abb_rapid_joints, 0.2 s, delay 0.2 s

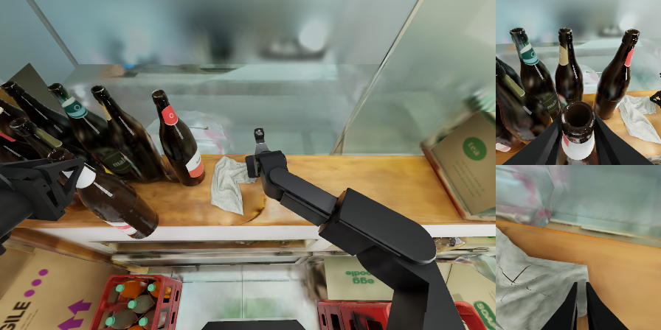R joints -85 8 85 -64 -81 -46 60, 764 -10 27, 54 9 -84, 18 -98 1, 9. L joints 98 -69 -63 116 81 41 -61, 581 336 298, 92 -8 -38, -9 -100 0, 32. Torso joints 60. Base. Camera 387 40 571, 57 -2 -82, -2 -100 1
T_ROB_R: MoveAbsJ [-85.3,8.1,84.7,-64.2,-80.9,-45.6,60.4], vmax, fine, tool0;
T_ROB_R: g_MoveTo 8.5;
T_ROB_L: MoveAbsJ [97.6,-68.6,-63.3,116.2,81.4,41.0,-61.4], vmax, fine, tool0;
T_ROB_L: g_MoveTo 32.4;
Set_torso [60.0];
Set_base [0.0,0.0,0.0];

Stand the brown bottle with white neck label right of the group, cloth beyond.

T_ROB_R: MoveAbsJ [-88.5,10.4,84.1,-65.8,-81.6,-45.2,61.9], vmax, fine, tool0;
T_ROB_R: g_MoveTo 0.0;
T_ROB_L: MoveAbsJ [100.5,-66.4,-64.1,114.0,80.9,41.0,-64.0], vmax, fine, tool0;
T_ROB_L: g_MoveTo 0.0;
Set_base [0.0,0.0,-0.1];
